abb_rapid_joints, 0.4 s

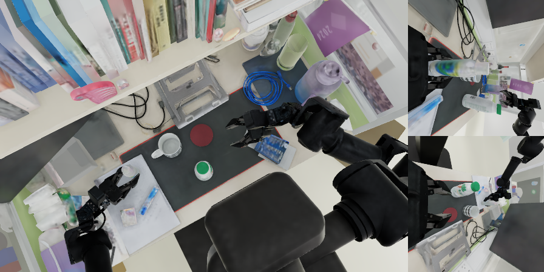R joints 21 -42 10 -138 0 39 55, 289 -123 205, 18 72 -67, 97 -23 1, 50. L joints -1 35 -21 -55 23 -34 -64, 360 236 65, 32 -90 -31, -94 -33 0, 40. Camera 168 48 1154, 17 -9 -98, -48 -88 0
T_ROB_R: MoveAbsJ [20.6,-42.4,9.7,-137.8,0.1,39.0,54.9], vmax, fine, tool0;
T_ROB_R: g_MoveTo 49.6;
T_ROB_L: MoveAbsJ [-0.8,35.1,-21.5,-54.6,22.8,-34.1,-63.9], vmax, fine, tool0;
T_ROB_L: g_MoveTo 40.0;

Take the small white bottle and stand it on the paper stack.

T_ROB_R: MoveAbsJ [24.7,-41.3,6.8,-136.4,-1.3,34.6,54.0], vmax, fine, tool0;
T_ROB_R: g_MoveTo 50.4;
T_ROB_L: MoveAbsJ [-4.0,32.3,-21.9,-46.9,21.7,-38.1,-65.8], vmax, fine, tool0;
T_ROB_L: g_MoveTo 0.0;
